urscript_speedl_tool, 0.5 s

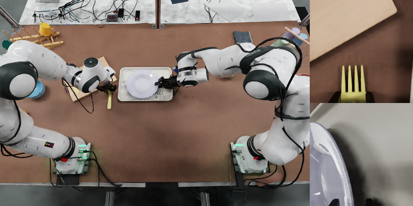R 9 1002 515, -77 62 14, 61 79 -12, 32. L -324 1024 473, 0 100 0, 100 0 1, 29. Camera 1040, -1 93 36, 100 1 0

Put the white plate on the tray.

speedl(in_tool([0.002, 0.000, -0.001, -0.01, 0.00, 0.00]), a=5) # right
rq_move(165) # right
speedl(in_tool([0.001, 0.001, 0.000, 0.00, 0.00, 0.00]), a=5) # left
rq_move(254) # left
